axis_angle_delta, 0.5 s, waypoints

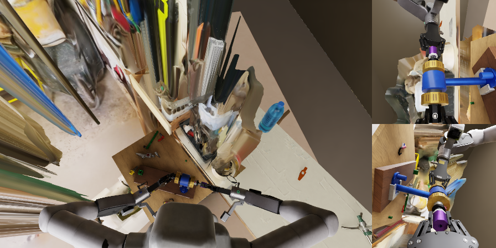R 283 -71 97, 21 98 1, -26 5 97, 27. L 318 87 99, 58 -81 -1, -1 1 -100, 24. Camera 37 12 1202, 47 2 -88, 5 -100 1

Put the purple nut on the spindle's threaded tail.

right position: 0.2 0.7 0.1; rotation: 0.31 0.94 0.13 0.5; gripper: 0.0
left position: 0.0 0.0 0.0; rotation: -0.69 -0.24 0.68 0.4; gripper: 0.0
